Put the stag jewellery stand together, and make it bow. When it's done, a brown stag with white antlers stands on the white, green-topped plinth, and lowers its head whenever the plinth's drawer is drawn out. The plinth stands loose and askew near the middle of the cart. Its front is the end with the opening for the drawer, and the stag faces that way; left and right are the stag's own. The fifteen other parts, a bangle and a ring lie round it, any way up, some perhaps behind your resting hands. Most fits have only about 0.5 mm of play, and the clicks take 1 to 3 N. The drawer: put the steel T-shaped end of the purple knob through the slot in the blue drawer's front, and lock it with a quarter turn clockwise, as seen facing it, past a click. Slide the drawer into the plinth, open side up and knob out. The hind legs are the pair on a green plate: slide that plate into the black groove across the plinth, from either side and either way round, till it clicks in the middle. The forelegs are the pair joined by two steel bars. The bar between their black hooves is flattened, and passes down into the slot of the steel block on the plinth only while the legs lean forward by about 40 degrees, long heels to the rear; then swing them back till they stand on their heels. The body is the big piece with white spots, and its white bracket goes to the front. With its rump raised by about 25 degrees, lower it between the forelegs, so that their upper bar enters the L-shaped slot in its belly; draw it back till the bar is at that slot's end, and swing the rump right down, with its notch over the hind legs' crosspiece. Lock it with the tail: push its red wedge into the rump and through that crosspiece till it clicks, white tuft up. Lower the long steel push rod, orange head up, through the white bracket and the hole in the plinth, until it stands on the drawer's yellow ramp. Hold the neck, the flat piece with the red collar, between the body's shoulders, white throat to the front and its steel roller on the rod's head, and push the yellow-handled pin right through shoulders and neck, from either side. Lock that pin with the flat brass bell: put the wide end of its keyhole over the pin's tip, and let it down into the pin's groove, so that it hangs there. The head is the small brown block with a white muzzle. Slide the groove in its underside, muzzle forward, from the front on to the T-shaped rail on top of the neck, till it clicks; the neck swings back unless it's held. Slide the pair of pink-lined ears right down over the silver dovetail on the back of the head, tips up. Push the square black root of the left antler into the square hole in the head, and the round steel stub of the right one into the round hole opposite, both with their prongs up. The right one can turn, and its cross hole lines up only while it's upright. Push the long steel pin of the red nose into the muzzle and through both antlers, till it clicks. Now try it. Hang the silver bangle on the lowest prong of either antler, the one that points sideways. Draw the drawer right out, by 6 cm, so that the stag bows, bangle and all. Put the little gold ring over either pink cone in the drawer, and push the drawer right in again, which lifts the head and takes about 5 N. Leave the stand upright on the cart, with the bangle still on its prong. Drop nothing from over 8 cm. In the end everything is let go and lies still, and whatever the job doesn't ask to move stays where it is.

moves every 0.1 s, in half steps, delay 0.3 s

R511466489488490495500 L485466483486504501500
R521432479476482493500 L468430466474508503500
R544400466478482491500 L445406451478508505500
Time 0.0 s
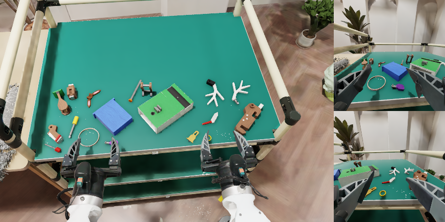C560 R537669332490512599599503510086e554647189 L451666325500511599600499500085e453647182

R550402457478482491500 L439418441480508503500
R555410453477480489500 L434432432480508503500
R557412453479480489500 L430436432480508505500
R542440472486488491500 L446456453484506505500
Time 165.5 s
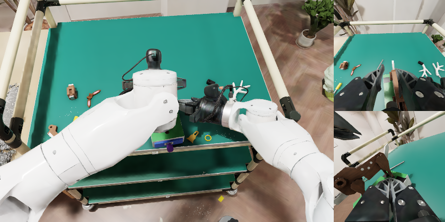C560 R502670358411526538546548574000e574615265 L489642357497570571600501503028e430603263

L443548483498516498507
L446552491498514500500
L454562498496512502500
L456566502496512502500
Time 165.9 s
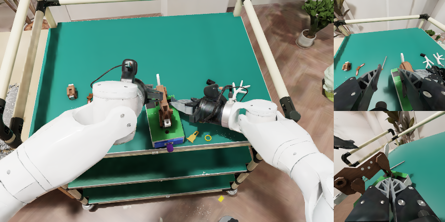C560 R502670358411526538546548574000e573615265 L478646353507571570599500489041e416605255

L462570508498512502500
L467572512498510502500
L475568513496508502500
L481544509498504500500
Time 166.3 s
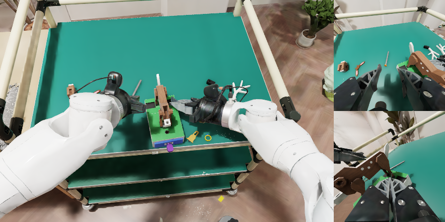C560 R502670358411526538546549574000e573615265 L470657353515571569598500479041e409605250

L495534510498504500500e510516501
L499534512498506500500
L501532512498504500500
L497526510500504500500
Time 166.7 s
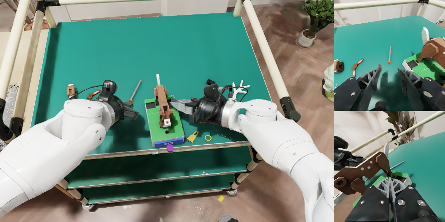C560 R502670358411526538546549574000e573615265 L466668356519572567596500473041e410607250

L502520508
L498518508
L502514506500502500500
L502514504
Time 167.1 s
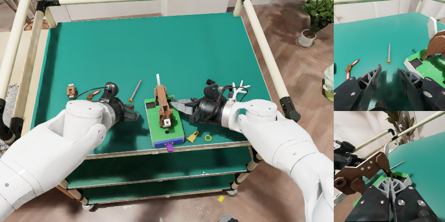C560 R502670358411526538546549574000e573615265 L466674358521572566595500470041e412608251

L500514506500502500500
L502514506
L500508502
L502502500
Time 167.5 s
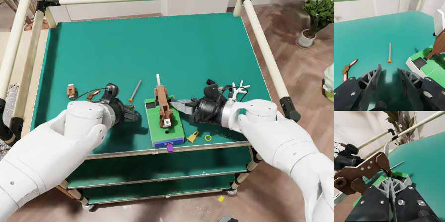C560 R502670358411526538546549574000e573615265 L466677359522572566595499468041e414609251

hold
hold
L505510516500502502484
L510518529500504502484
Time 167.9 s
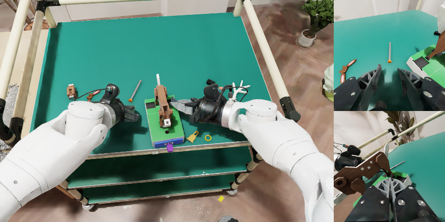C560 R502670358411526538546549574000e573615265 L466678360522572565595499468041e415609252

L510514529500502500491
L507510524
L505510520
L505510518
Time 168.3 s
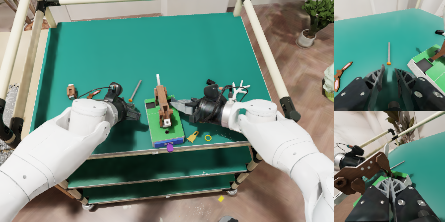C560 R502670358411526538546549574000e573615265 L468681363523572565594500466026e418610254

L503508516
L501502510
L502504508
L504508508
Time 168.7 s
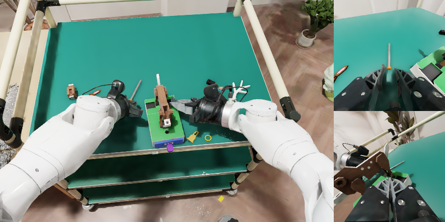C560 R502670358411526538546549574000e573615265 L469683367523572565594500466025e423610257

L503510510
L502506508
L500502506500500502474
L500500504500502502474
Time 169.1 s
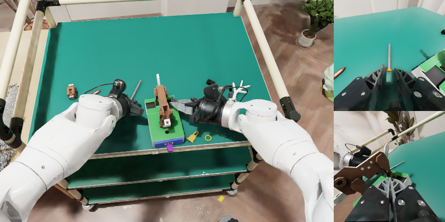C560 R502670358411526538546549574000e573615265 L470684369523572565594500466025e426610258

L502498502500502500488
L500498500500500500489
L500498500500500500489
L500498500500500500489
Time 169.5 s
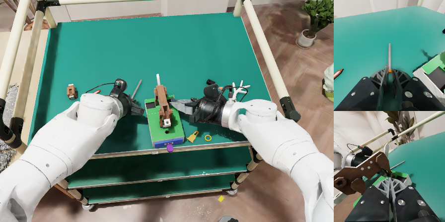C560 R502670358411526538546549574000e573615265 L470685369523573565594500466011e428610259

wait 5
R504494494507486490500 L500474500502504504490
R511490489511474481500 L502450500501510510490
R516482495513474479500 L502432502505518518490
R519484491513474479500 L504430500507526524490
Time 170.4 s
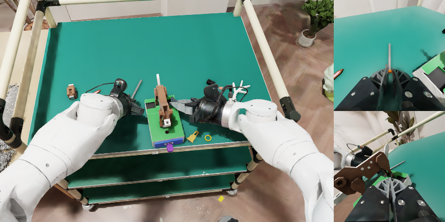C560 R501670357411527536545548576000e573614265 L470684369523573564594501465011e427609259

R517484483515472477500 L506430494507528526490
R517482481515472477500 L506428494507528526490
R515480477513472479500 L510430493505528526490
R513482477513472479500 L508430492504528528490
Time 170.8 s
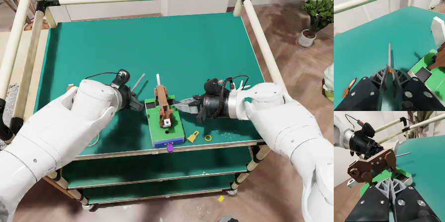C560 R504668353410538520534535587000e570609269 L471672369522574563587514453011e422602260

R513482475513470479500 L513430489506528528490
R513482473515470479500 L513432487507528526490e488452503
R513482475515470479500 L515436485507528526490
R511484473513470479500 L515436485507528526490
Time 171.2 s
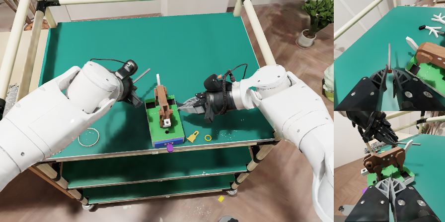C560 R507665348414551506520522596000e572602272 L473658367520577561571532437011e419592262

R507484476513470479500 L517438483506528528490
R507486478513470479500 L515438483506528528490
R507488482513470479500 L517442481507528526490
R503490482513470479500 L519444481507528526490
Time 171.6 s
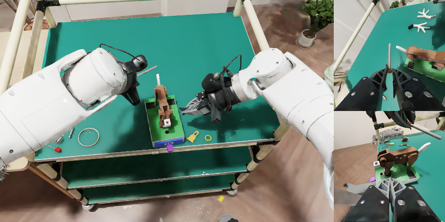C560 R510662343423564494501511599000e573595274 L476646363517578560549546426011e417582262

R503492488515470479500 L521446479506528528490
R500494492515470479500 L523448479506528528490
R498496496509482486500 L525452479506528528490
R498496500502494496500 L523454479506528528490
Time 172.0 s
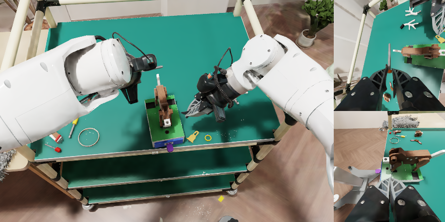C560 R512661339437576486481503598000e572589275 L479634359514579560524556421011e418570262

L525456477505528526490
L523460477505528526490
L523464477506528528490
L523468477506528528490
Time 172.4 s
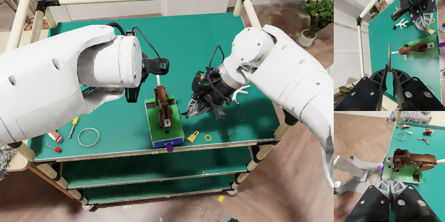C560 R512660338445582483471500596000e569586277 L483625354510579560496561421011e421559261

L523472477506530528490
L521476477506528528490
L521480477504528528490
L523484477504528528490
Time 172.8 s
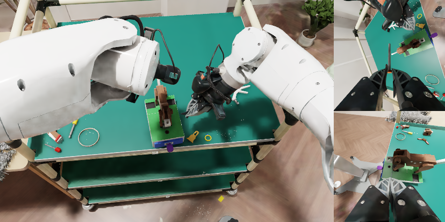C560 R512660338445582483471500596000e569586277 L488618349507578562469560427011e424549259

L521488479507528526490
L521494479507528526490
L517500479504528528490
L517504479504528528490
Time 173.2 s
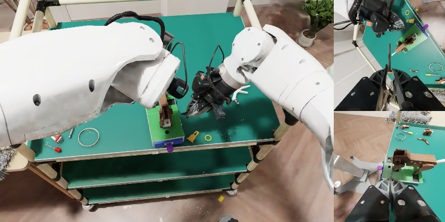C560 R512660338445582483471500596000e569586277 L492614345505577563443554438011e429542257

L515508483504528528490
L515514483504528528490
Re496488502 L515520485506526528490
Re496488502 L513526485504528528490
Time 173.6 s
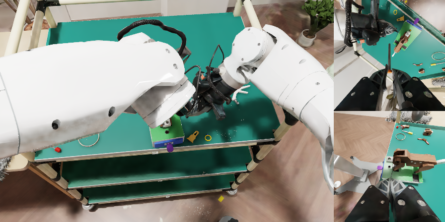C560 R512660338445582483471500596000e569586277 L496614341503576565423543454011e433537256

R506502502 L513532487504528528490
L509536488504528528490
L509542488505528526490
L504542494505524522490
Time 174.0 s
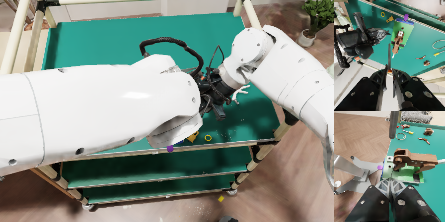C560 R512660338445582483470500595000e568585277 L498618338501574568408528472011e438534255

L504534494501516518490
L502530494501512514490
L502524498501510510490e505512510
L500526498500508508490e503514510
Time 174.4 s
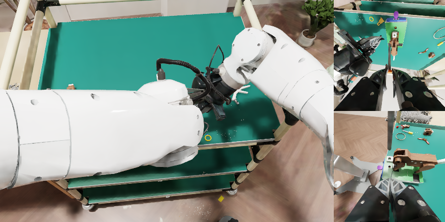C560 R512660338445582483471500596000e568585277 L500625336501571570401512489011e443534256

L500522498500508506490
L502518500502508508490
L500520498502508508490
L502520496500508508490
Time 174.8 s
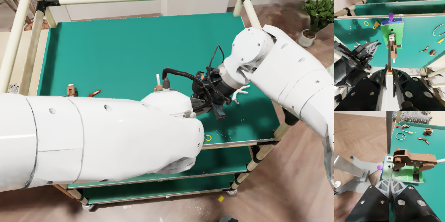C560 R512660338445582483471500596000e568585277 L500630336501571571400505496011e445536257

L500516498500504506490
L502508498
hold
hold
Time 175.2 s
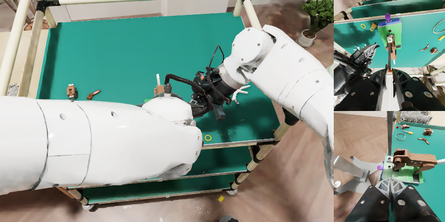C560 R512660338445582483471500596000e568585277 L500633336501570571400500501011e447536258

hold
L500506502
L500510502
L500514502
L500514502498500500490
L500508502
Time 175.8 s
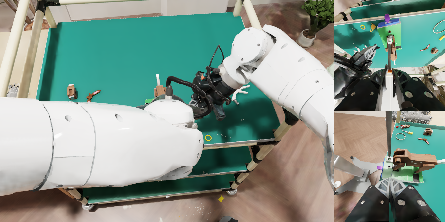C560 R512660338445582483471500596000e568585277 L500634336501570571400499501011e448537259

hold
hold
hold
L502502500
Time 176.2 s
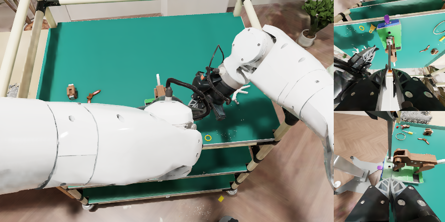C560 R512660338445582483471500596000e568585277 L500635336500571571400499501011e448538259

hold
L502504500
hold
L500506500
L500508500
L500512500
L500514502
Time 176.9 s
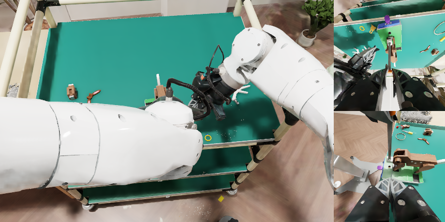C560 R512660338445582483471500596000e568585277 L500636336501571571400499501011e448538260

L500508502
hold
hold
hold
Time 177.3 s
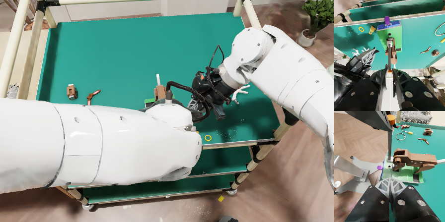C560 R512660338445582483471500596000e568585277 L500638336501571570400500501011e449539260

L502510500
L500520500
L500532500
L500536500
L500538498
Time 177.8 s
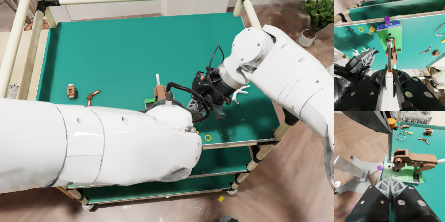C560 R512660338445582483471500596000e568585277 L500640336501571571400500501011e449540261

L500538498
L500524500
L500522500
L500520500
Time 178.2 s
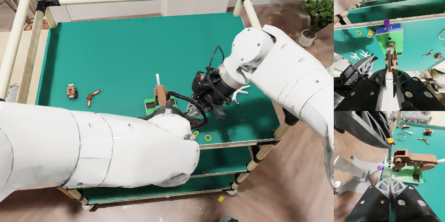C560 R512660338445582483471500596000e568585277 L500646336501571571400500501011e451544263

L500524498
L500514500
L500512500
L500512500
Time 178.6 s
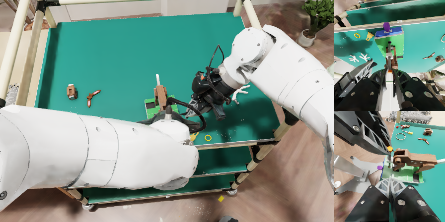C560 R512660338445582483471500596000e568585277 L500651336501571571400500501011e452547265

L500516500
L500512500
L500510500
L500510500
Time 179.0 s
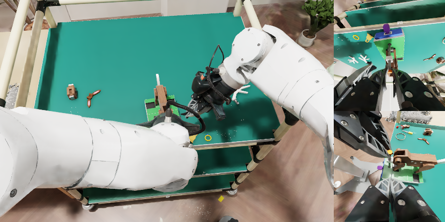C560 R512660338445582483471500596000e568585277 L500654336501571571400499501011e452549266

L500506500
hold
hold
hold
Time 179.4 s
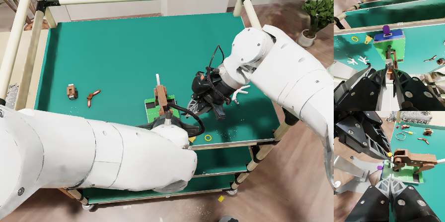C560 R512660338445582483471500596000e568585277 L500656336501571571400499501011e453550266

L500500500498500500514
L500500500498500500510
L500500500500500498507
hold
hold
